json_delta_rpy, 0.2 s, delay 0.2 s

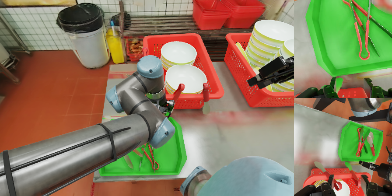R 370 -367 411, 12 47 -87, -20 87 44, 54. L 435 -87 158, 10 -16 -98, 23 96 -14, 54. Camera 77 -17 745, 60 -2 -80, -3 -100 0

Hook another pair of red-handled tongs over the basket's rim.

{"right": {"grip": 0.62}, "left": {"position": {"x": -2.2, "y": 2.1, "z": -8.5}, "rotation": {"roll": 8.5, "pitch": 1.0, "yaw": 8.1}, "grip": 0.61}}
